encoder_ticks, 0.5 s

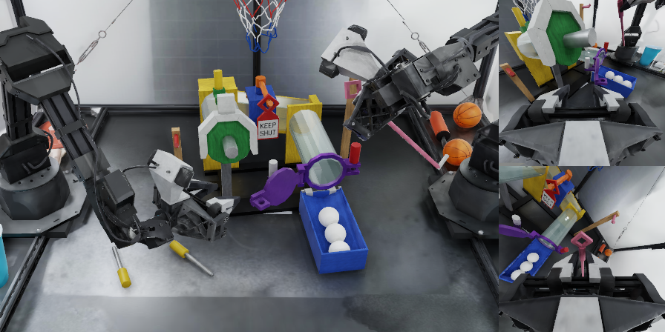R joints 37 -6 16 -47 109 68, -21 -191 282, 81 6 -59, 50 -59 63, 15. L joints -44 24 28 81 82 -140, -93 64 130, 74 -65 -20, -66 -75 -1, 50. Camera -830 7 729, 81 1 -59, 1 -100 0
2468,1977,2235,1515,3291,2817,15,1552,2319,2364,2969,2976,457,50

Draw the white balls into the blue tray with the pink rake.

2422,1918,2351,1415,3238,3066,0,1552,2318,2364,2969,2976,457,50
